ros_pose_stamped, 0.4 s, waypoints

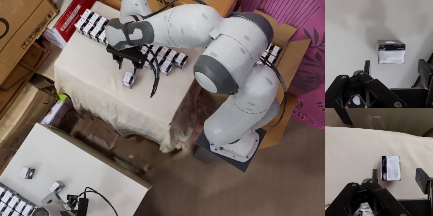R 461 -311 124, -10 46 -88, 98 18 -1, 59. L 373 304 -103, -10 -2 -99, -41 91 3, 73. Camera 124 -16 1362, 11 -18 -98, -86 -51 0
right_pose: {position: {x: 0.4611, y: -0.3113, z: 0.1241}, orientation: {x: -0.621, y: -0.744, z: -0.151, w: 0.193}}
right_gripper: {position: 0.0593}
left_pose: {position: {x: 0.3725, y: 0.3041, z: -0.1026}, orientation: {x: 0.210, y: -0.976, z: -0.003, w: 0.051}}
left_gripper: {position: 0.0730}

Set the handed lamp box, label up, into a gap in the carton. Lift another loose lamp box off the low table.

right_pose: {position: {x: 0.4571, y: -0.3043, z: 0.0971}, orientation: {x: -0.624, y: -0.742, z: -0.151, w: 0.192}}
right_gripper: {position: 0.0598}
left_pose: {position: {x: 0.3673, y: 0.3038, z: -0.1266}, orientation: {x: 0.203, y: -0.978, z: -0.003, w: 0.051}}
left_gripper: {position: 0.0724}
